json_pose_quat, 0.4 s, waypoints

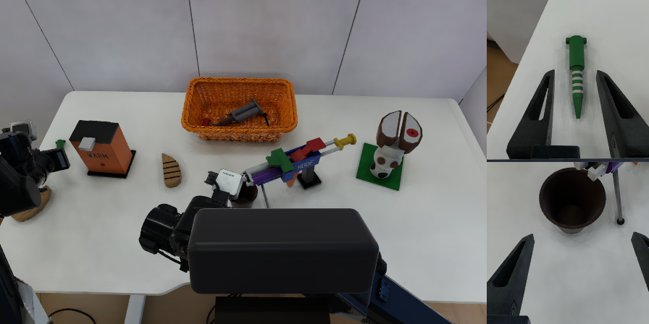R 283 40 101, 75 -26 -61, -31 -95 2, 83. L 461 504 47, 82 25 -51, 29 -96 0, 37. Camera -39 20 694, 59 1 -80, 1 -100 0
{"right": {"position": [0.283, 0.040, 0.101], "rotation": [0.079, 0.887, -0.137, 0.433], "gripper": 0.083}, "left": {"position": [0.461, 0.504, 0.047], "rotation": [0.072, -0.860, -0.124, -0.490], "gripper": 0.037}}

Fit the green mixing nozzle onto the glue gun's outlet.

{"right": {"position": [0.279, 0.052, 0.101], "rotation": [0.071, 0.889, -0.142, 0.430], "gripper": 0.084}, "left": {"position": [0.461, 0.503, 0.047], "rotation": [0.073, -0.860, -0.125, -0.490], "gripper": 0.038}}
